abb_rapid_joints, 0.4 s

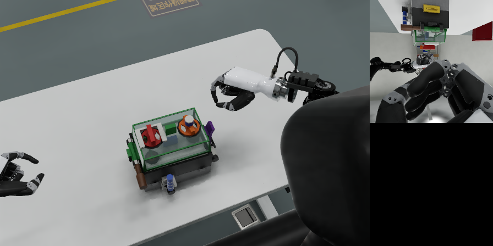R joints 29 -32 59 82 -110 18 14, 474 -125 204, -5 90 -43, 88 24 41, 0, tips -66 121 182, -75 150 201, -73 119 151, -92 124 140, -112 129 130. L joints -49 70 -7 -78 37 -6 -22, 439 322 244, 14 -95 -27, 99 15 0, 30, tips 49 113 185, 52 180 196, 53 126 143, 74 131 135, 94 134 126. Camera -26 173 968, 51 -22 -83, -39 -92 0
T_ROB_R: MoveAbsJ [29.4,-32.3,59.1,81.5,-109.7,17.8,13.8], vmax, fine, tool0;
T_ROB_R: g_MoveTo 0.0;
T_ROB_R: Set_thumb [-66.2,121.4,182.4];
T_ROB_R: Set_index [-75.0,150.5,200.8];
T_ROB_R: Set_middle [-72.7,119.1,151.2];
T_ROB_R: Set_ring [-92.2,123.7,140.1];
T_ROB_R: Set_little [-111.8,128.6,130.1];
T_ROB_L: MoveAbsJ [-49.1,70.0,-6.7,-78.2,37.3,-5.6,-22.5], vmax, fine, tool0;
T_ROB_L: g_MoveTo 30.4;
T_ROB_L: Set_thumb [48.7,112.7,185.0];
T_ROB_L: Set_index [52.3,179.5,195.5];
T_ROB_L: Set_middle [53.1,126.2,143.4];
T_ROB_L: Set_ring [74.0,130.9,134.9];
T_ROB_L: Set_little [94.4,134.4,126.3];

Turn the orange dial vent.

T_ROB_R: MoveAbsJ [25.6,-38.9,64.4,83.5,-102.3,23.0,12.6], vmax, fine, tool0;
T_ROB_R: Set_thumb [-66.3,120.8,182.8];
T_ROB_R: Set_index [-75.1,151.0,200.9];
T_ROB_L: g_MoveTo 35.1;
T_ROB_L: Set_thumb [48.7,112.8,185.0];
T_ROB_L: Set_index [52.3,178.9,195.5];
